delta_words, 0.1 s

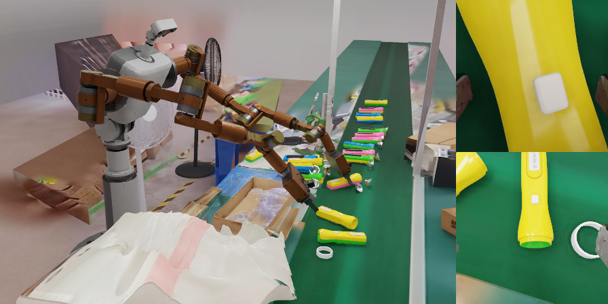R 303 725 1460, 67 74 -4, -6 0 -100, 73. L 553 852 1952, 49 87 -6, 13 -15 -98, 66. Camera 861, 0 34 94, 100 0 0

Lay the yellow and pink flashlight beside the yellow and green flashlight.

R left 2 up 1 near 1 tipaway 0 open 1 L right 1 near 2 tipaway 0 close 38
